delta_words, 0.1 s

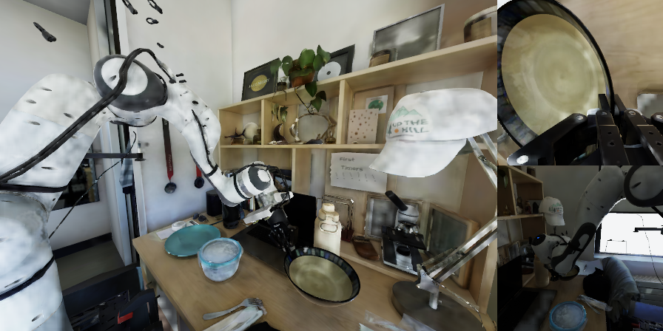R 145 368 489, 35 84 -41, -56 54 63, 9. Camera 483, 0 13 99, 100 0 0

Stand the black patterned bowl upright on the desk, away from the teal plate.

R left 2 down 29 away 1 tipaway 0 close 9
